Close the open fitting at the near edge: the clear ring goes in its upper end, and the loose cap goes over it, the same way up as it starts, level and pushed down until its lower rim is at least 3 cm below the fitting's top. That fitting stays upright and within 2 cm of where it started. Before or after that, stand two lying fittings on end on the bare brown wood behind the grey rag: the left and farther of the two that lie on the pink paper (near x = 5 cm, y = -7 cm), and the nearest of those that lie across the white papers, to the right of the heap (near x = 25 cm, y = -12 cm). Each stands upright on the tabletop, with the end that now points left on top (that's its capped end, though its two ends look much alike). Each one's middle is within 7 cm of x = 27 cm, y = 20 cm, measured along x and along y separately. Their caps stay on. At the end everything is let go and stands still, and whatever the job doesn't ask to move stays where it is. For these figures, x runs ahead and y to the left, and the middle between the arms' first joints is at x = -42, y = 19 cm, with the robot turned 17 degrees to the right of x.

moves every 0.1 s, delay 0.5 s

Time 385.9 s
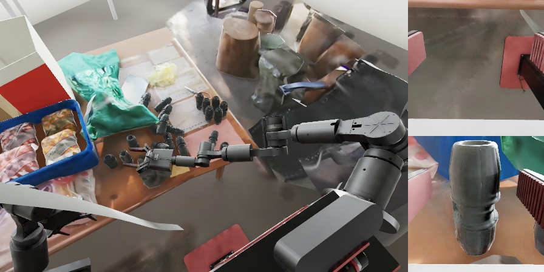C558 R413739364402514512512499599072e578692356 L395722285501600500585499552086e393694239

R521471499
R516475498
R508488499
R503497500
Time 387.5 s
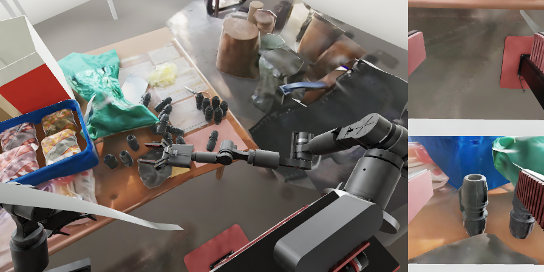C558 R434724362402515513513501599072e605710350 L395722285501600500585499552086e393694239

done
